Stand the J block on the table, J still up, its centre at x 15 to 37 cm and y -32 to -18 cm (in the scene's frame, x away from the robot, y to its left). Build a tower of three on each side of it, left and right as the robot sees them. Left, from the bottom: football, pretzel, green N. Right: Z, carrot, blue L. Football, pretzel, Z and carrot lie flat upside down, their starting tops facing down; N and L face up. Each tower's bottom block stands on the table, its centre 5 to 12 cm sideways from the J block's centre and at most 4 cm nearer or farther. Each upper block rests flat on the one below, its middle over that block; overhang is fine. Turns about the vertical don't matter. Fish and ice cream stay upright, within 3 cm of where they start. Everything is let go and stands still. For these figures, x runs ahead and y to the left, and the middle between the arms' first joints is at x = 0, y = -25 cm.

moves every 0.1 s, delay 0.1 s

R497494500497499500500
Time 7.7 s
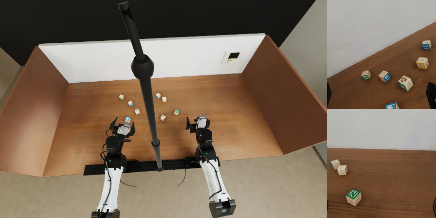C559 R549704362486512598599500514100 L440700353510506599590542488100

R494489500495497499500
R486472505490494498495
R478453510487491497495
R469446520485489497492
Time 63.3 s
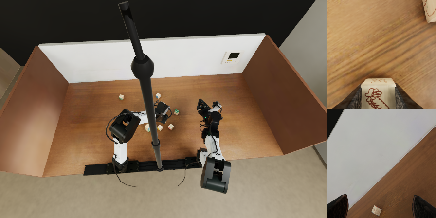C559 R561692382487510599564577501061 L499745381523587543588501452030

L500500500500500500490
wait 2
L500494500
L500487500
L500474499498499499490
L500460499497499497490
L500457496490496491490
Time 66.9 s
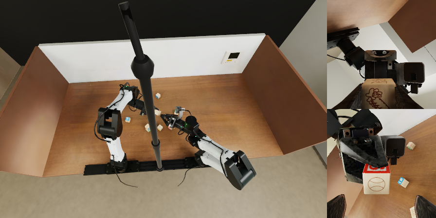C559 R498692357417509556541578547066 L491694362591533476540439568030

R500502499
R500502499
R490501506500500499500
R480500513
R474498519501500498500
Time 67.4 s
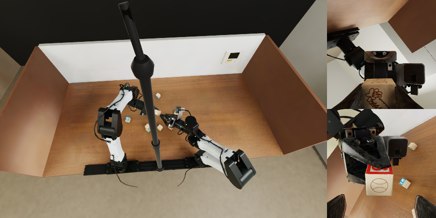C559 R495693357417510555540578548066 L491694362591533476540439568030

R475493521502501498500
R485489515504501499500
R493488509505501500500
R498490505504501500500
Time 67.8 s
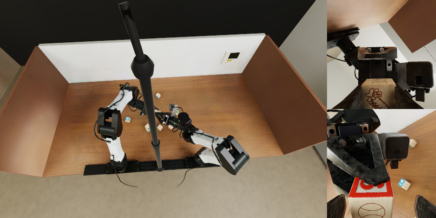C559 R489694361417512555542578546066 L491694362591533476540439568030

R498491504504501500500
R498491503503500500500
R498492503503500500500
R498493503
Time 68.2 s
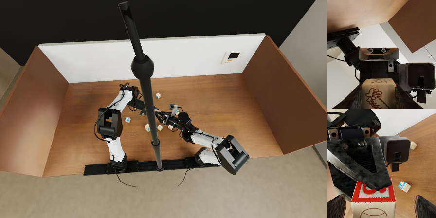C559 R489693362417511555542578547066 L491694362591533476540439568030

R499497502
R500499501501500499460
R500500500500500500460
R500500500500500500475
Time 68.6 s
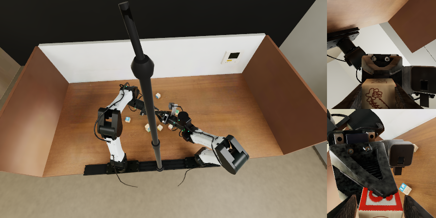C559 R489692362417511555542577548038 L491694362591533476540439568030

R500500500500500500490
R500500500500500500490
R500500500500500500490
R505499496501500501490 L494499502501498501532
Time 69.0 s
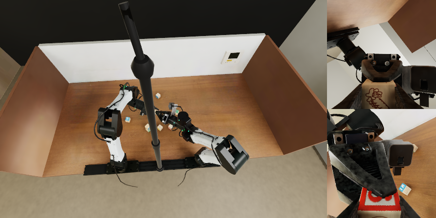C559 R489692362417511555542577548031 L491694362591532476540439568030

R511498492502501501490 L488496504502496501532
R517505493502503496490 L476502507508495504519
R521517494501504490490 L468509507515495508500
R516539506496504476490 L463529505524501516500
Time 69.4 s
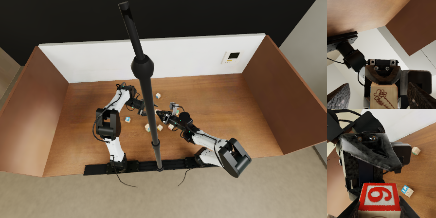C559 R491690361418511556544575550030 L485694365592536483537436568061

R511552517494504466490 L462546503530508524500
R508548522495500460490 L459558503532514530500
R508538524498496458490 L454563504533517535500
R513534518498491458490 L446561506533520538500
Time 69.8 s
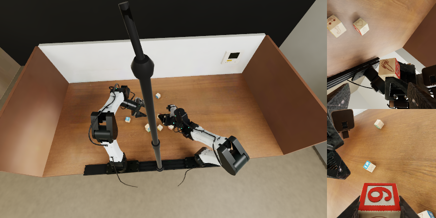C559 R494710364432553551573555541030 L473708368578562493559431543061

R516534514497488458490 L440557508532521540500
R522531507494484460490 L434550510529522543500
R524528503492482461490 L429546510526523545500
R527521498490478463490 L427538509522523546500
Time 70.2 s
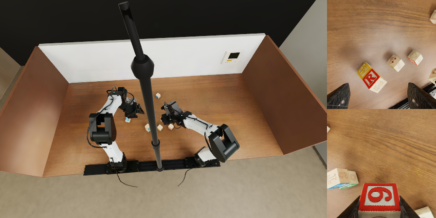C559 R500723365458585532584523549030 L455723373547588505587453511061

R529517494488476465490 L425531508519522546500
R530511492487474469490 L437521504513518539500
R530507490485474472490 L449513500508514532500
R524503493488478479490 L468507498503510521500
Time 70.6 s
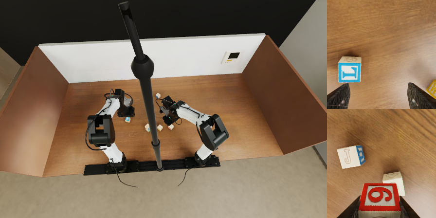C559 R510727360489599506574504567030 L437730376513598515599489490061

R518502496491483486490 L481505497501506513500
R512501499495490492490 L489503497500504508500
R509502500498495496490 L493503496500503505500
R506502500499498498490 L495503497500502504500
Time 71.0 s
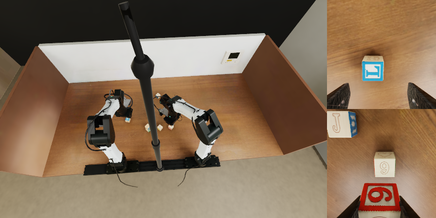C559 R513726359499600500564501577030 L433731375506599515599497486061

R506503499 L495503497500502503500
R506503498 L496502497
R506503498498501498490 L498501498
R505503498
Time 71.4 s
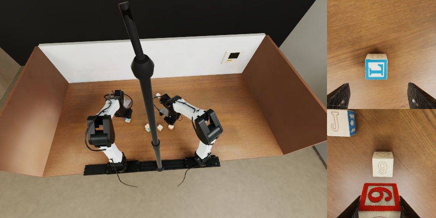C559 R513726359499600500563501578030 L432732374503599515599499484061

R503503498
R502502499
R501502499
R501501499
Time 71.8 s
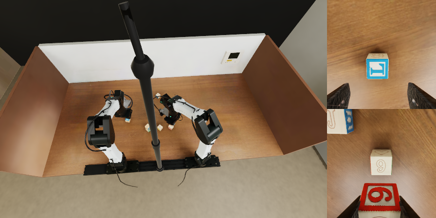C559 R514727359500600499563501578030 L432732375503599515599500484061

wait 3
R498509502 L500512502
R496518504 L500525504
R496522504 L500535502498501500500
R498523501 L500542499496501500500
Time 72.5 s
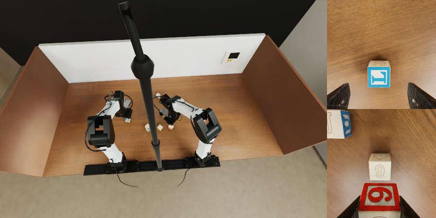C559 R513730361500600499563501578030 L432735378503598521599501484061

R500519498 L500538496494501500500
R500516497 L500529496494501500500
R501514497 L499518497496501500500
R501514497 L499513497497501500500
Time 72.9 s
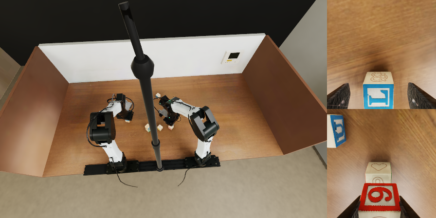C559 R513734361500600499563501578030 L432742378503598519599500483061

R501513496 L500512496496501500500
R501512496 L500511496496500500500
R501509496 L500510497496500500500
R501507496 L500511497496500500500
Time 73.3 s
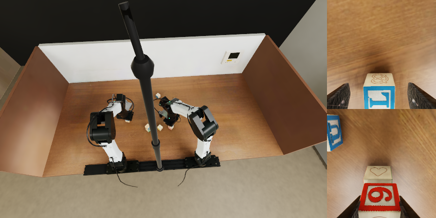C559 R513737361501600499563501578030 L432743377503598518598501482061

R501506496 L500508498497500500500
R500505497 L500504499
R500505497
R500504497
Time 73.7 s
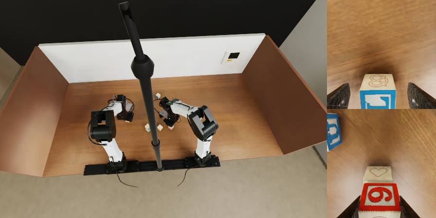C559 R513738361501600498563501578030 L432745377503599516598500482061

R500503498
hold
hold
hold
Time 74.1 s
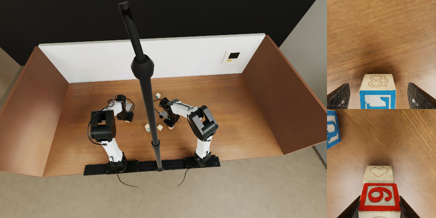C559 R513738361501600498563501577030 L432746376503599515598500482061

R500500500500500500533 L500499501500500500460
R500500500500499500533 L500499501500500500460
R500500500500499500519 L500499501500500500479
L500499501500500500490
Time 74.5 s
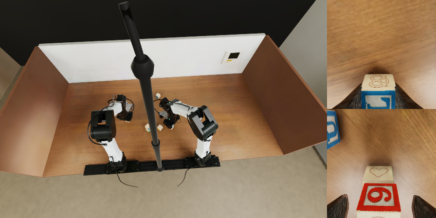C559 R513738361501600498563501577061 L432746376503599515598500482030

L500499501500500500490
L500499501500500500490
R500493500 L500492502
R500486500 L500485502
R500468502 L505471506502501500490
